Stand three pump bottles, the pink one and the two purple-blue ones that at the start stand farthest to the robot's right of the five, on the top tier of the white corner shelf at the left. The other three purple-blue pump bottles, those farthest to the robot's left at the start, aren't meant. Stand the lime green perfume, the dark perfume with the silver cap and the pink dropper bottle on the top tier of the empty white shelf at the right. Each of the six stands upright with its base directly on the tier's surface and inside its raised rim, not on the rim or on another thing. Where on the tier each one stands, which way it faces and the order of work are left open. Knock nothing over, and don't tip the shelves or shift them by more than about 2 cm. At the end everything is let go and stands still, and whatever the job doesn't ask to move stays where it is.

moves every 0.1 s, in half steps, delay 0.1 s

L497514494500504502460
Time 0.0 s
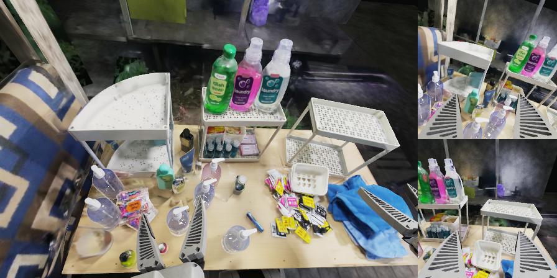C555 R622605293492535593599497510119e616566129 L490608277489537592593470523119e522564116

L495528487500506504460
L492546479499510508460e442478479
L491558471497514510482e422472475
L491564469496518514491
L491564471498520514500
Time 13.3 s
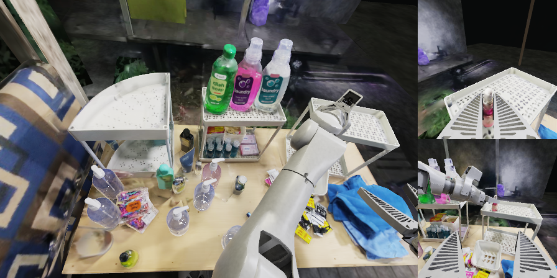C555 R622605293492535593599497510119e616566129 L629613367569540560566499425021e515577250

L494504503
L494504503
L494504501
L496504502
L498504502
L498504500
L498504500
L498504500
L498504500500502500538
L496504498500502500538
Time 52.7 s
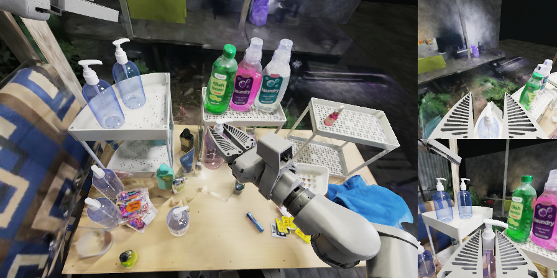C555 R512595328443522579581500559026e618607210 L447548363548546575584500446064e440518222

R450374531504496502490
R448378532
R438382531502496502490
R432386531502494502490
R428404528
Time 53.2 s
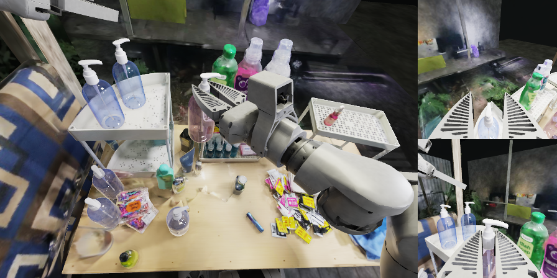C555 R499569336441521577579500561026e597598227 L447548363548546575584500446064e440518222

R425420526502496502490
R425446520
R428462518
R428480518e484464538
R428490518502498500490e490466539
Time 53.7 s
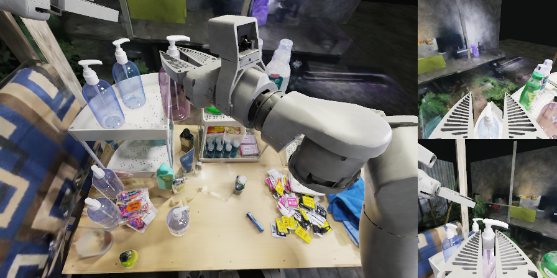C555 R482556341439521576578501563026e583586237 L447548363548546575584500446064e440518222

R437504525
R436514517
R438526511
R444536512e498488514
R459542507e508496515
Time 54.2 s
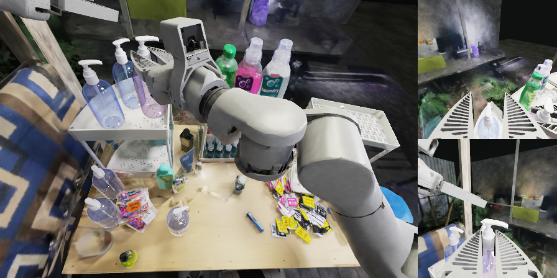C555 R466562346438521576577500563026e580581241 L447548363548546575584500446064e440518222

R480538514
R485536508
R490520503
R494518501e515502512
R494520499e519504514
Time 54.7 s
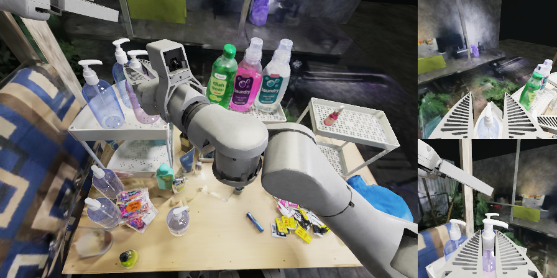C555 R461570347438521576577501563026e581581242 L447548363548546575584500446064e440518222

R501516508
R499512506
R498512500
R496512500
R496512500e513500512
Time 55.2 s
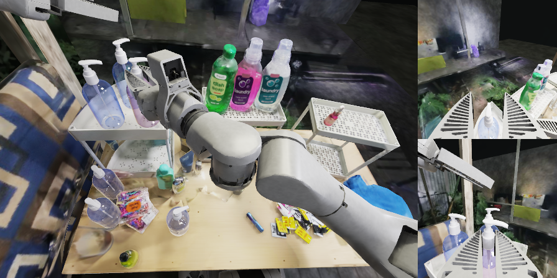C555 R461574348438521576578500563026e583582244 L447548363548546575584500446064e440518222

R496512500e515500514
R501504506
R502506504
R500504502
R500504500
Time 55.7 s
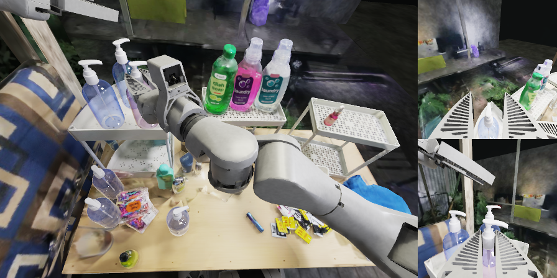C555 R460576347438520576578501563026e585582245 L447548363548546575584500446064e440518222

R498504500
R498504500
R498504500
R498504500
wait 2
R500504498502498498540
R500504496502498498540
R507500491500500498534
R510494481500500500508
R520494468e528518501
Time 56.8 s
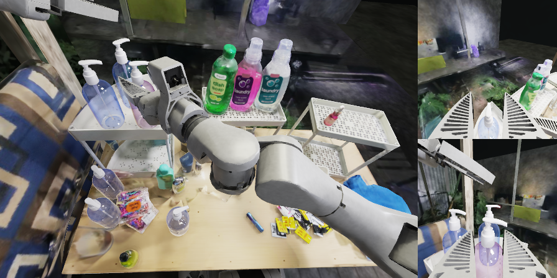C555 R461576346438520576577499563064e587583245 L447548363548546575584500446064e440518222

R531496459e534524498
R534504451
R533518443498498498500
R523534438
R519542442498498498500
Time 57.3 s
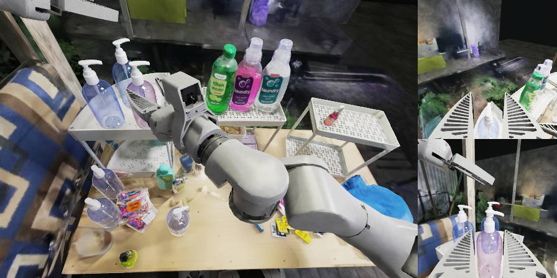C555 R468577335438521576577499564064e593589242 L447548363548546575584500446064e440518222

R514550445498496498500
R514550449498498498500e516534447
R510550451496498498500e508534443
R504556444494496497500
R504552448496496498500
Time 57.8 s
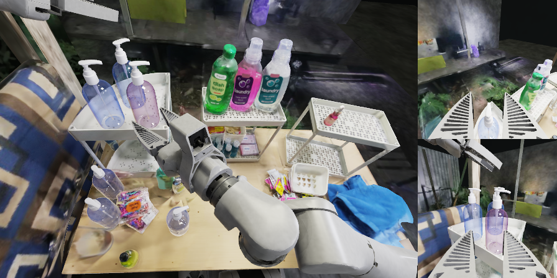C555 R472589322437524574576499565064e599597232 L447548363548546575584500446064e440518222

R504554450496496498500
R503552454496496498500e517522456
R503552454496496498500e515520453
R500556448494494497500
R498554447496492498500
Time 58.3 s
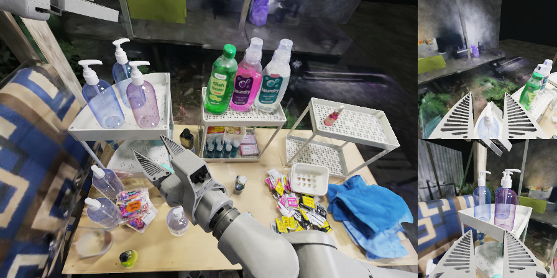C555 R472602310435528570573499568064e603602223 L447548363548546575584500446064e440518222

R498550449496492496500
R497550451494490495500
R492548449495488493500
R490550447493486493500e512506481
R486548444493484493500e510504487
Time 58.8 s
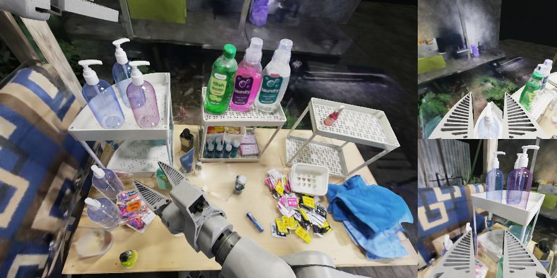C555 R471615298430534563567499574064e608604220 L447548363548546575584500446064e440518222

R490546449493482491500
R486546444491478489500
R484540446493476487500
R484538446493474487500
R486538448494472485500
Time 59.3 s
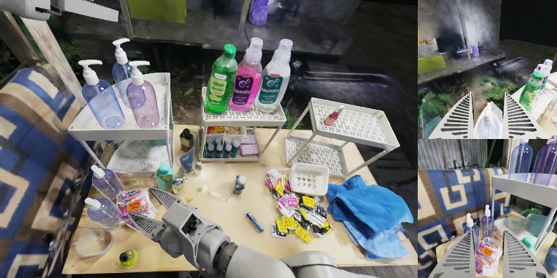C555 R468627283424545546552500585064e610604221 L447548363548546575584500446064e440518222

R493542451494472483500
R497542451496474483500e497490530
R501542452496474485500e499490526
R502544450496474485500
R505544454498476486500
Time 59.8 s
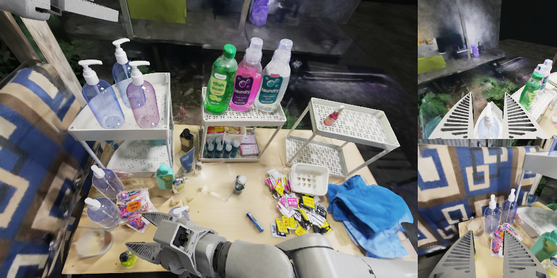C555 R466639269422558524530501596064e610602228 L447548363548546575584500446064e440518222

R509546455500476486500
R507528477501486492500
R504524486501490492500
R501530476499488492500
R499528476499488492500
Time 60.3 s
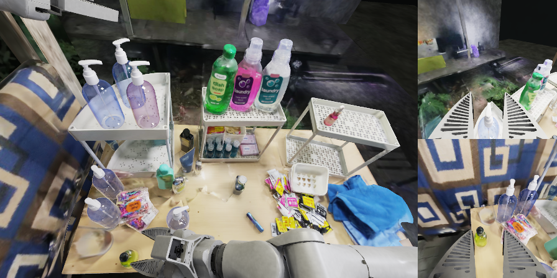C555 R468648260425565511515500599064e610599234 L447548363548546575584500446064e440518222

R497516488500492496500
R493512493
R489514495502496498500
R487514494
R486508496502496500500
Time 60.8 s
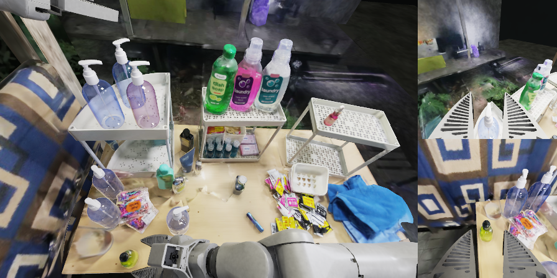C555 R467654256427568507509500600064e609598236 L447548363548546575584500446064e440518222

R490506497
R492504499500498500500
R492504497
R491504495500496500500
R491506495
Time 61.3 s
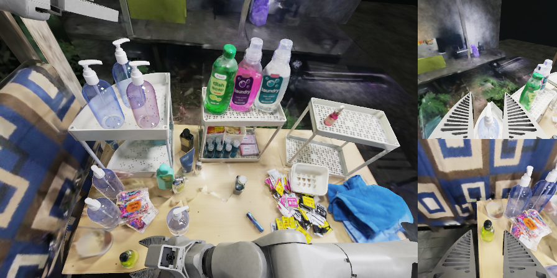C555 R466657255428569505508501600064e607598236 L447548363548546575584500446064e440518222

R492502501
R494498501
R496496502
R496496500
R496496500
R496496500
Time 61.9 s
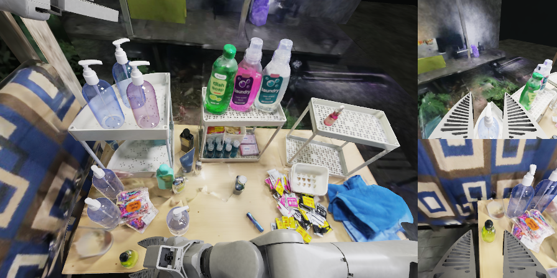C555 R465657255428569504507500600064e607597236 L447548363548546575584500446064e440518222

hold
hold
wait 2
R483516504
R465534506
R457538505
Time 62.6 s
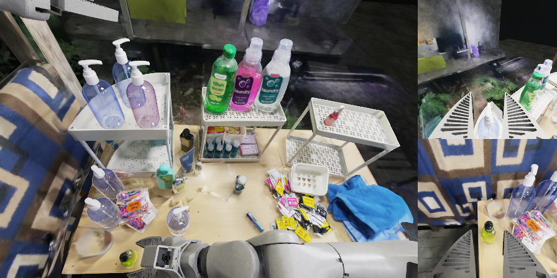C555 R463660255428569504506500600064e605597236 L447548363548546575584500446064e440518222

R457534503
R461530504
R466526502
R474520501
R480514500
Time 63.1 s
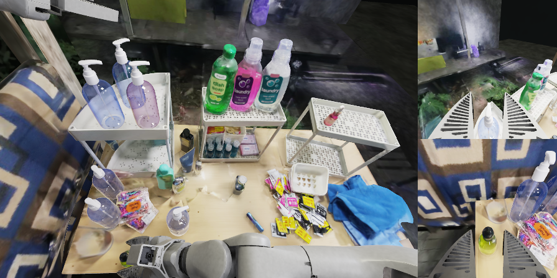C555 R454668256428569505506500600064e596595234 L447548363548546575584500446064e440518222

R486510500
R490506501
R496502500500500498460
R498500500500500498460
R500502500500500498460
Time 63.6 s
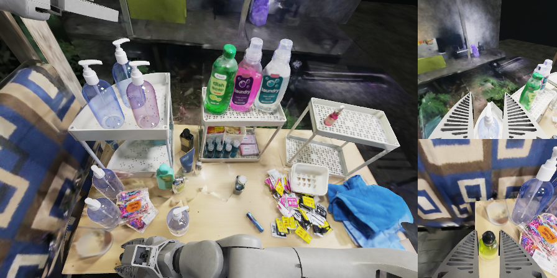C555 R451670256428569504506500600028e592594233 L447548363548546575584500446064e440518222

R502502502500500500473
R502502500500500500474
R502502500500500500475
R502502500500500500475
R503484508
R504466515
R503438528
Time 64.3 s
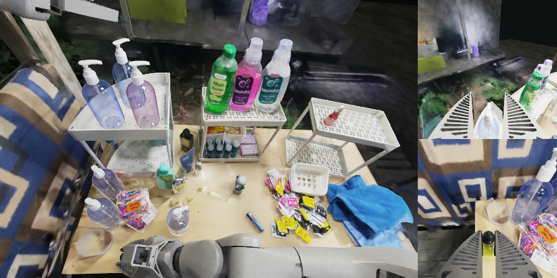C555 R452667257428569504506500600026e592593234 L447548363548546575584500446064e440518222

R504422539
R503448528
R501482512
hold
hold
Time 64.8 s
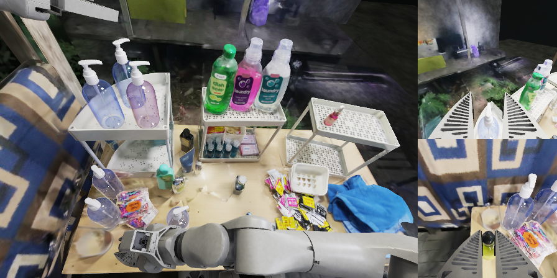C555 R452658262428569504506500600026e593591240 L447548363548546575584500446064e440518222

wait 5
R502474514
R507452527
R517426548
R528414559
R538414571
R546422572
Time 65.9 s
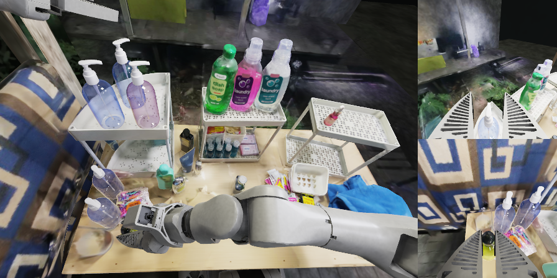C555 R456642272428569504506501600026e595587247 L447548363548546575584500446064e440518222

R556434575
R560442575502502498490
R559460565
R554470552
R553478548
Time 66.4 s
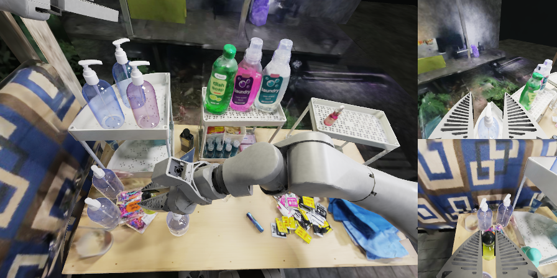C555 R469627289428569505507500600026e604581258 L447548363548546575584500446064e440518222

R553480548
R555480548
R555480546
R557482545
R560484543
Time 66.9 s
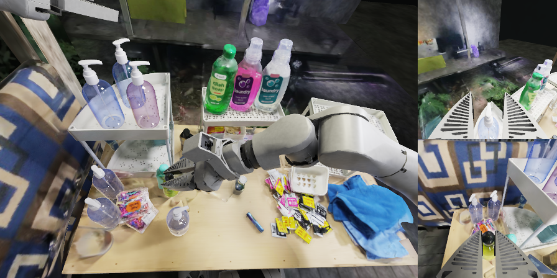C555 R483622300428569505507500600026e615577264 L447548363548546575584500446064e440518222

R559484545
R560486543
R562486539
R562488539
R564488537
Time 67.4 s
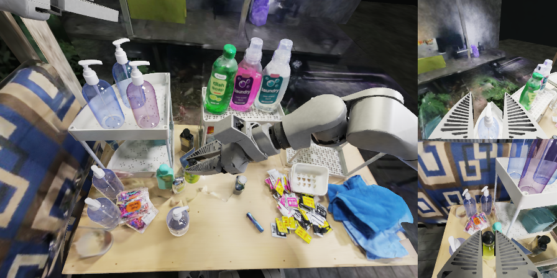C555 R499619310428569505507500600026e629572267 L447548363548546575584500446064e440518222

R566486536
R566486536
R569488534502498500490
R571488532
R571488530
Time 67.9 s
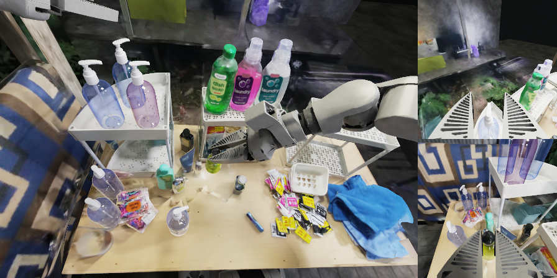C555 R514616317428569504506501600026e640568267 L447548363548546575584500446064e440518222

R570488522
R572484520
R572486518502498500490
R573484516
R573482514e540492480
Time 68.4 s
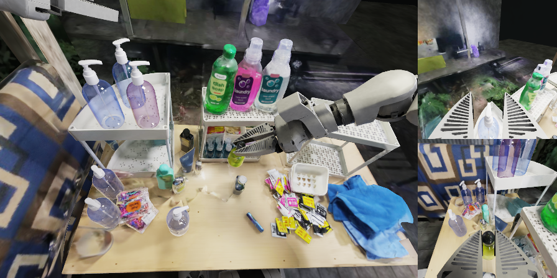C555 R532612321427569503505500600026e653564264 L447548363548546575584500446064e440518222

R571484510502498498490e536494480
R572494500
R572490500
R572486504
R572486500
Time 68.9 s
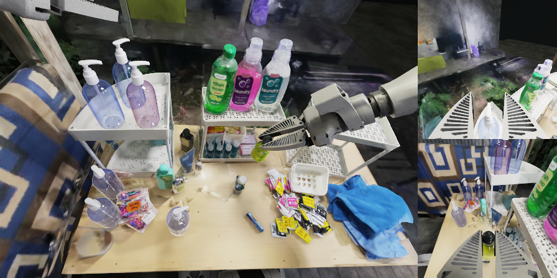C555 R549607324428569503504499600026e663560258 L447548363548546575584500446064e440518222

R572486500
R572486500
R572486500
R574486502498504500490
R572486504
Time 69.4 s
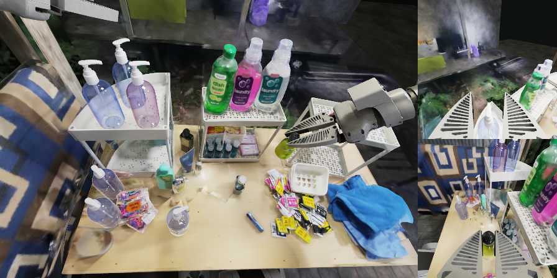C555 R567602324428569503504499600026e672556252 L447548363548546575584500446064e440518222

R572488506498504500490e525492473
R573488510500506500490e523492472
R574496508498506498490
R573494512498508498490
R572488518500508500490
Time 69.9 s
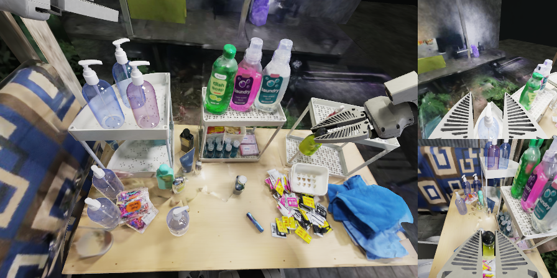C555 R584597327428569506508499600026e679552246 L447548363548546575584500446064e440518222

R570488518498508500490
R570490522498510500490
R567488528500512500490
R567488530500512500490
R565490531500512500490
